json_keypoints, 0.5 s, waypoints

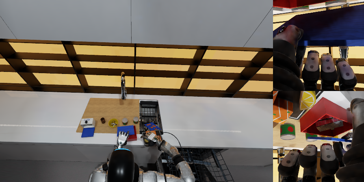R 242 -124 119, -1 54 -84, -74 -57 -36, 57, tips -11 -60 143, -10 -133 145, 3 -82 91, 19 -84 92, 32 -91 84. L 306 11 94, 69 -38 -61, 62 -10 77, 8, tips 0 91 134, 0 114 136, 6 89 85, 19 95 85, 32 100 78. Camera -66 -42 963, 71 -1 -71, 1 -100 3
{"right": {"points": [243.3, -188.6, 219.6, 270.4, -101.9, 132.2, 213.6, -145.7, 104.9], "thumb": [-10.7, -60.3, 143.3], "index": [-10.5, -132.6, 145.1], "middle": [3.4, -82.5, 91.3], "ring": [18.7, -84.1, 91.8], "little": [31.9, -91.1, 84.5]}, "left": {"points": [222.4, 56.2, 167.5, 314.3, 9.1, 104.8, 297.0, 12.0, 83.4], "thumb": [0.0, 91.4, 134.2], "index": [-0.1, 114.4, 136.3], "middle": [5.9, 88.8, 85.3], "ring": [18.9, 95.1, 84.5], "little": [32.4, 100.1, 78.4]}}

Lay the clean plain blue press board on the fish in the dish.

{"right": {"points": [243.2, -188.5, 219.4, 271.1, -101.2, 132.5, 212.6, -146.4, 104.3], "thumb": [-10.5, -60.8, 143.4], "index": [-10.3, -132.2, 145.1], "little": [31.9, -91.1, 84.6]}, "left": {"points": [221.5, 47.3, 156.6, 311.5, 0.1, 92.1, 299.2, 2.1, 76.5], "thumb": [-0.1, 91.1, 134.3], "index": [-0.1, 114.5, 136.4], "ring": [18.9, 95.1, 84.4]}}
